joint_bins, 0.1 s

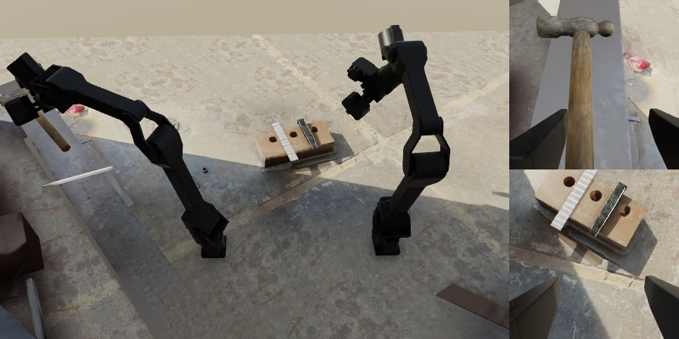R joints 4 77 90 -82 -21 -40, 262 -151 275, 32 38 -87, 74 -67 -2, 57. L joints 65 107 113 -47 20 16, 270 665 294, 60 49 -63, 64 -77 1, 53. Camera -685 114 1097, 66 0 -75, -1 -100 -1

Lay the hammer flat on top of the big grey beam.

128 128 128 128 128 128 167 125 118 119 127 126 126 178
